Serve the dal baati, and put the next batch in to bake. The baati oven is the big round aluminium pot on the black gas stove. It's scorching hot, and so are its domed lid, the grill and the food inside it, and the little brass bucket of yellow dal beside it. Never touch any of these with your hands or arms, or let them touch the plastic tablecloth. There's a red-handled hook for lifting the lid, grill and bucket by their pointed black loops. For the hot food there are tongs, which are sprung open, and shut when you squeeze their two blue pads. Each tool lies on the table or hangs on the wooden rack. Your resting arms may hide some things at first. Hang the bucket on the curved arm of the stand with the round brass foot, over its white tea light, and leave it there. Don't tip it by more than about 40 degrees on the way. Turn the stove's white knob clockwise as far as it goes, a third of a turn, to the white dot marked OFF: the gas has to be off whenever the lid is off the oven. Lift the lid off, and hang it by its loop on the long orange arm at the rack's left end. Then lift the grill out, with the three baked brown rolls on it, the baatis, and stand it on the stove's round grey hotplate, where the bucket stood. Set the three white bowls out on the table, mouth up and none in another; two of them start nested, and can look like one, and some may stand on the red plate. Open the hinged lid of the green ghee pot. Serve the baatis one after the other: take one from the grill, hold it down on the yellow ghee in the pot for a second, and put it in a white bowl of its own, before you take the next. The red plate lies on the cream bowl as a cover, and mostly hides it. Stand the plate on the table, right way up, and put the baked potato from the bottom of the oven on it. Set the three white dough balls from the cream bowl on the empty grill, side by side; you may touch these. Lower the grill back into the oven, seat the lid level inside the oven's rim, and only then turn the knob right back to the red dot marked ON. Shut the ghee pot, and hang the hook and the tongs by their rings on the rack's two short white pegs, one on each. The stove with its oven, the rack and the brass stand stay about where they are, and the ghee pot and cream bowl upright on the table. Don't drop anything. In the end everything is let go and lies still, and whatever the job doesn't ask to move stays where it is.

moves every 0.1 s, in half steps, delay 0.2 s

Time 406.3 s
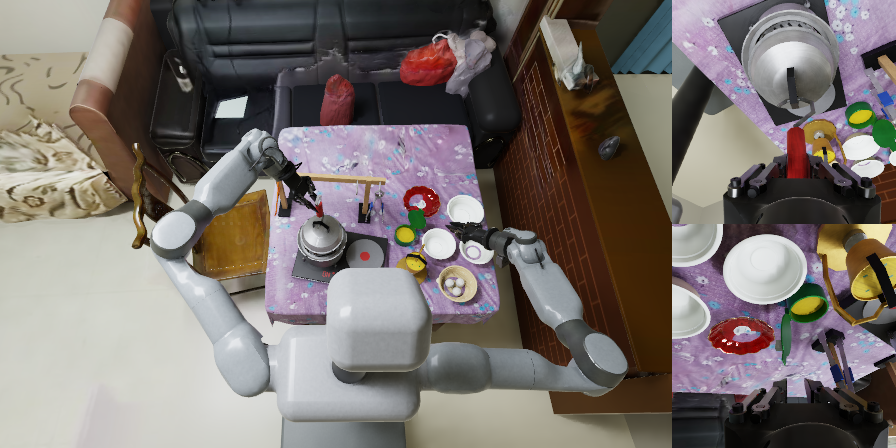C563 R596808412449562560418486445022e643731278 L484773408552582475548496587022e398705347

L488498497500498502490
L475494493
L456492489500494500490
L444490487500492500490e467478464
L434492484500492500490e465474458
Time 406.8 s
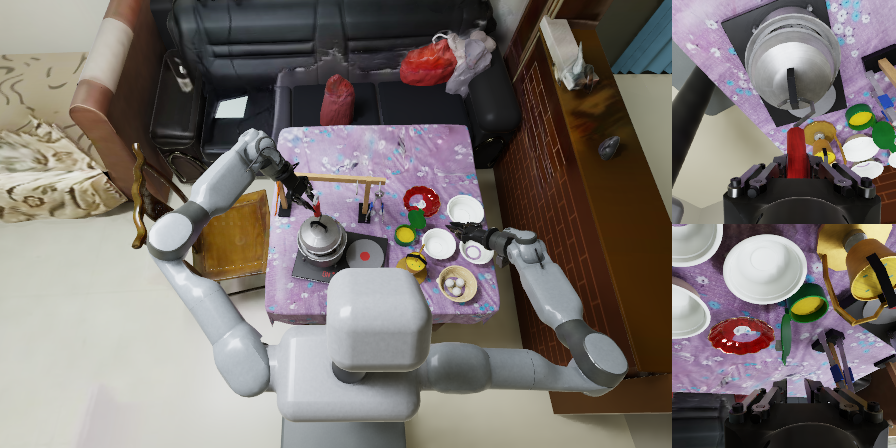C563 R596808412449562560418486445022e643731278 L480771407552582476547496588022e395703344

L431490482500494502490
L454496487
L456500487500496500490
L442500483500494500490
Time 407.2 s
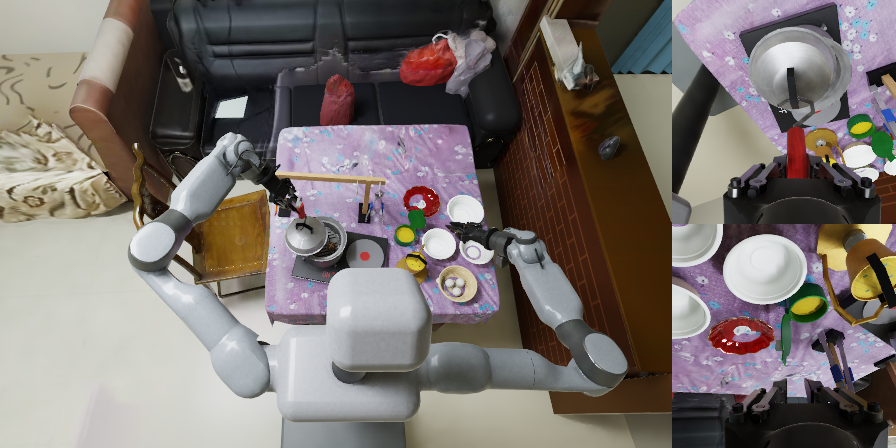C563 R596808412449562560418486445022e643731278 L467769404553582479542496591022e389701336

L446500488500494500490e478484466
L452504488500494500490e484482470
L440510483500494502490
L442510487500494502490
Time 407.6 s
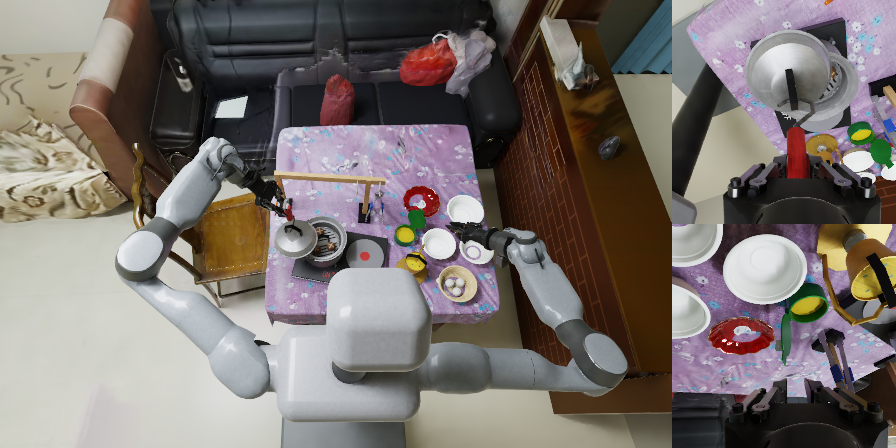C563 R596808412449562560418486445022e643731278 L458769402554582481539496592022e384700330

L444516489498494500490
L440522487500494500490
L439524491500492500490e485496474
L450532502500492500490e497492488
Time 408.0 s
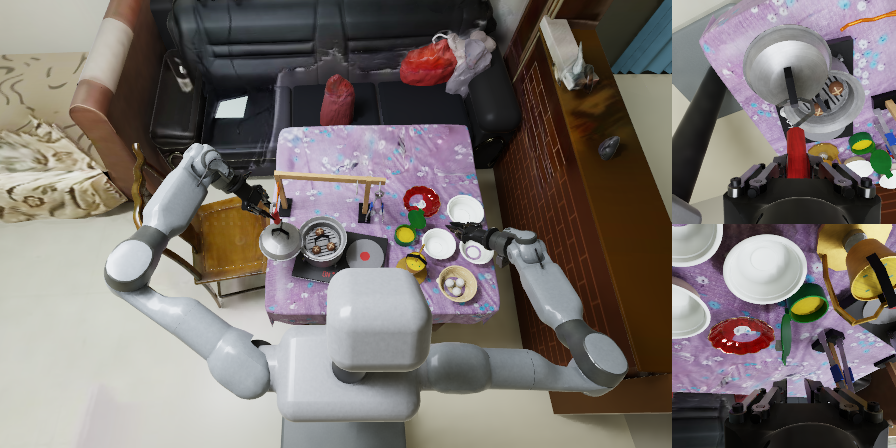C563 R596808412449562560418486445022e643731278 L445773400554582484534496594022e380700325

L449544514498490502490
L455542513498492502490
L473542529500492500490
L489540542500490500490
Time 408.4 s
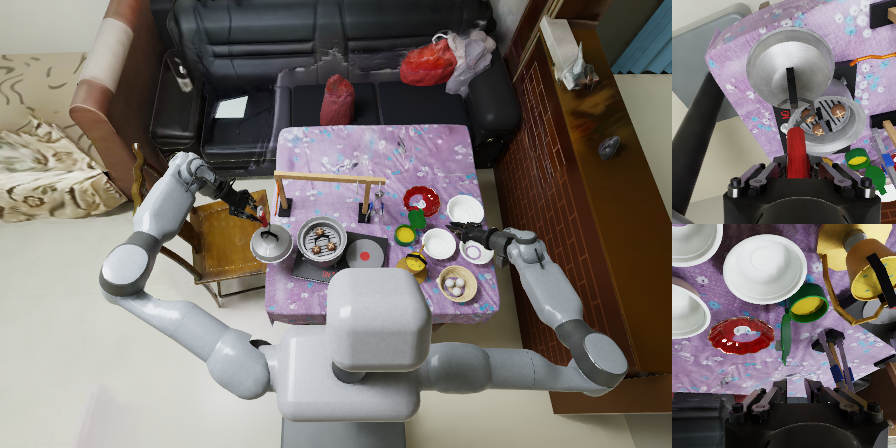C563 R596808412449562560418486445022e643731278 L435779402555582487529496596022e379701324

L495536539498492500490e524498535
L500520536500494500490e526492531
L500514532500494502490
L501510526
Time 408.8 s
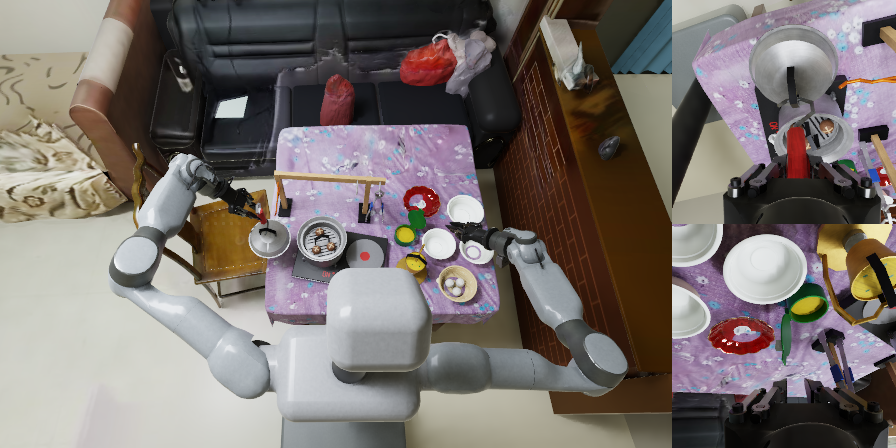C563 R596808412449562560418486445022e643731278 L434786411556582490523495597022e382703329

L502508520500496500490
L504506516
L506502513500498500490
L506502513e516490514
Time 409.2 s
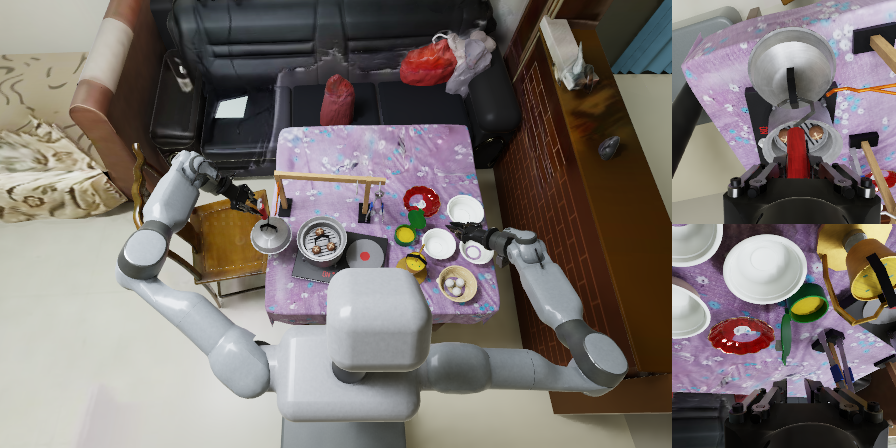C563 R596808412449562560418486445022e643731278 L435787414556582492521495598022e385702333

L506500515500496500490e516490514
L500504514
L499502510
L500504504
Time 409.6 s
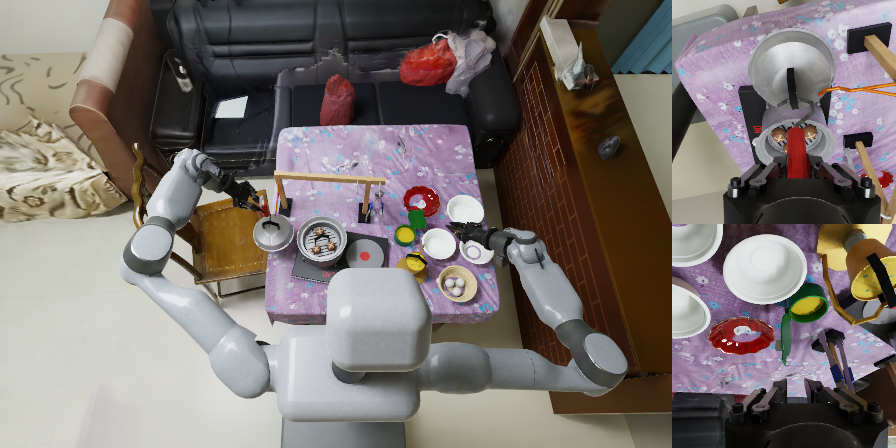C563 R596808412449562560418486445022e643731278 L436787417556582493519495598022e386701335

hold
hold
hold
hold
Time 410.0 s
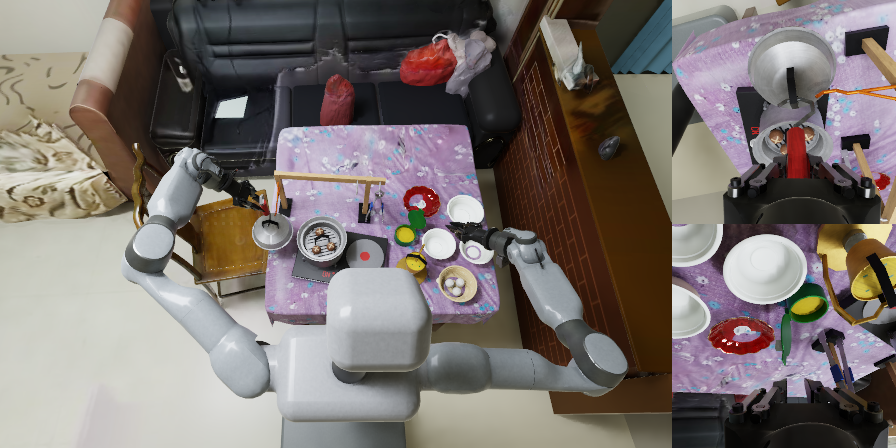C563 R596808412449562560418486445022e643731278 L436788418556582493519496598022e388702336

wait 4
L502500514
L501500528
L503500538
L501500542
L501502540
L499504540
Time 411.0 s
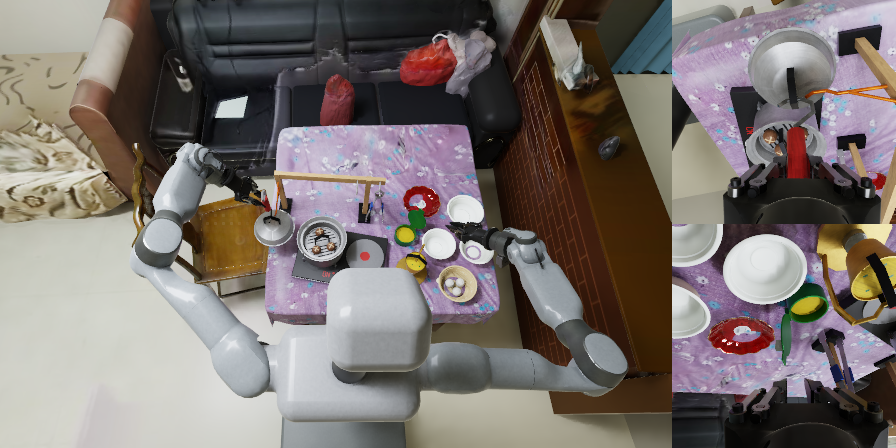C563 R596808412449562560418486445022e643731278 L437788425556582492520496598022e393705342

L498508536
L500510534
L499514522
L498520514
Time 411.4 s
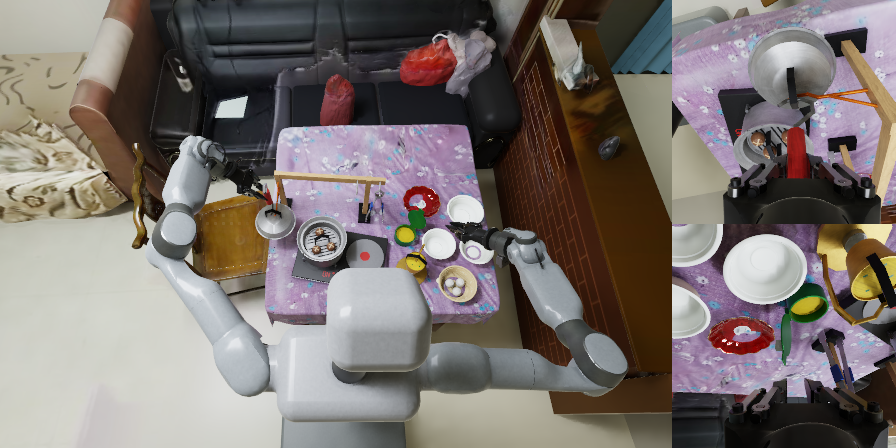C563 R596808412449562560418486445022e643731278 L437789431556582492520496598022e397708347

L497524504
L500526502
L500526500
L498530500
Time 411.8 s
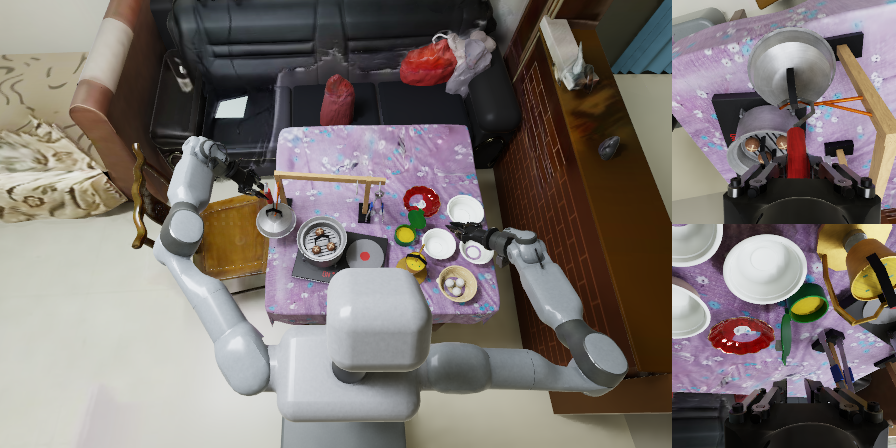C563 R596808412449562560418486445022e643731278 L437794433556582493519495598022e399712349

L496528500498494502490
L496528502498490502490
L493522507498480500490
L489516511498472500490
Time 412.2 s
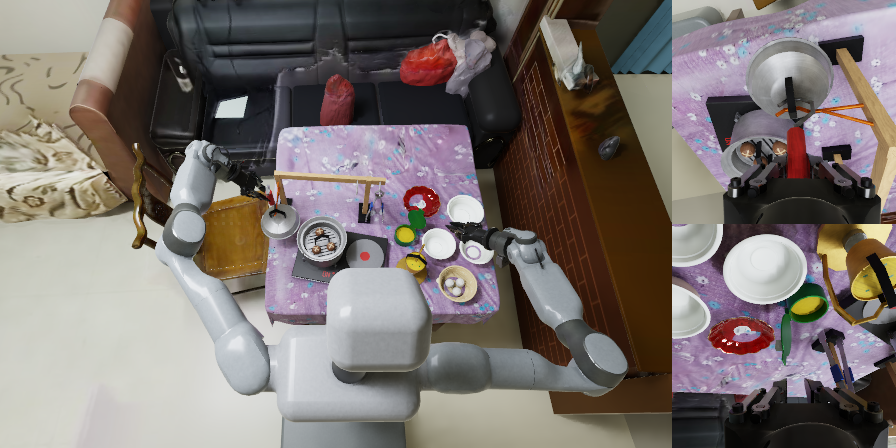C563 R596808412449562560418486445022e643731278 L438798434557582495516495599022e398713349

L489512509498468502490
L493512511498466502490
L493510511498476500490
L493508511498488500490
